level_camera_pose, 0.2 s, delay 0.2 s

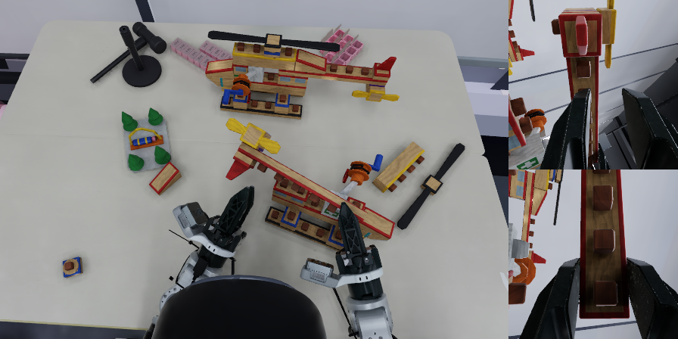R 139 515 168, -22 -29 93, -24 -91 -34, 31. L -11 525 199, 48 -50 72, -28 -86 -42, 24. Camera 700, 0 91 42, 100 0 0
R535629292478471593476409466031 L497631300548450572472414458024

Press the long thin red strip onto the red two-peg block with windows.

R534628296477494597492401492000 L497631299548450572472413458024
